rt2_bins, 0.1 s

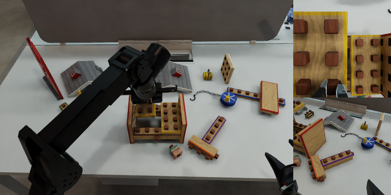R 239 -301 214, 84 44 -31, 46 -89 -1, 74. L 429 17 175, 37 -10 -93, -1 -100 10, 13. Camera -1 -1 701, 64 4 -77, 2 -100 -3

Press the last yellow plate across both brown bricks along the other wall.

0 128 128 128 128 128 128 37 126 128 120 133 133 128 255
